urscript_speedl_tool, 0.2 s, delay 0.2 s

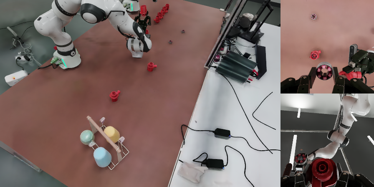R 61 557 1200, 11 -60 79, -94 19 28, 56. L 139 467 1242, -1 100 0, -31 0 -95, 35. Camera 859, 5 80 60, 100 -6 0

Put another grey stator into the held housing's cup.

speedl(in_tool([0.012, 0.021, 0.032, 0.10, -0.07, 0.14]), a=5) # right
rq_move(205) # right
speedl(in_tool([-0.063, 0.030, 0.003, -0.02, 0.03, 0.04]), a=5) # left
rq_move(255) # left
